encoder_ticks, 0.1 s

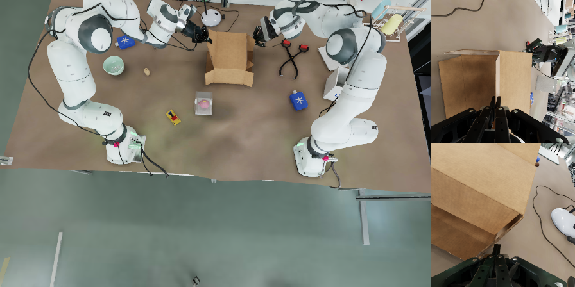R joints 0 43 22 -98 51 141 -144, 637 -170 74, 0 72 -69, 87 34 36, 0. L joints -7 28 -26 -111 -67 144 27, 547 71 171, 0 -79 -61, 0 -61 79, 4. Camera -317 -10 1201, 26 1 -97, 6 -100 1
2054,2541,2301,934,2625,3656,413,0,1963,2370,1754,788,1287,3688,2350,4

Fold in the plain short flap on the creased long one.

2046,2485,2330,841,2662,3700,387,0,1964,2366,1754,783,1286,3689,2351,0
